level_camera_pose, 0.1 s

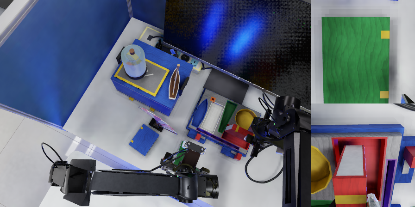R 330 731 96, -8 100 3, -45 -1 -89, 22. L 102 777 -5, 12 94 32, 92 1 -38, 86. Camera 828, 0 96 28, 100 0 0
R582683274492600503455499411022 L526694249512594532592501462086

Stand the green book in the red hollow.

R583685274491600503454499411011 L527701251513594532592501461087
